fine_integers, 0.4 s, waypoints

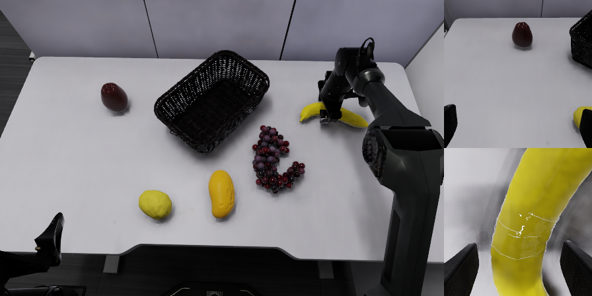R 516 -293 20, 12 -5 -99, -99 3 -12, 64. L 122 297 235, 87 5 -49, 2 -100 -6, 100. Camera 24 -22 693, 47 2 -88, 4 -100 0
51559,-29290,2003,-21493,22119,-1774,6446,12189,29734,23471,-26534,164,-15587,9980

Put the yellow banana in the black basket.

51553,-29410,1982,-21456,22134,-1796,2219,12191,29731,23474,-26535,164,-15589,9980
